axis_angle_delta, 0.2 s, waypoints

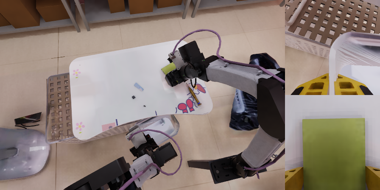R 427 -186 13, 40 16 -90, 37 -93 0, 73. L 199 39 -62, 69 11 -72, 33 -93 17, 2. Camera 100 45 714, 35 -7 -93, -21 -98 0

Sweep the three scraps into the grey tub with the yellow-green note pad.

right position: -0.1 1.7 2.3; rotation: 0.45 -0.75 0.48 1.7; gripper: 3.2
left position: 0.0 0.0 0.0; rotation: 0.50 -0.86 -0.14 0.1; gripper: 0.0
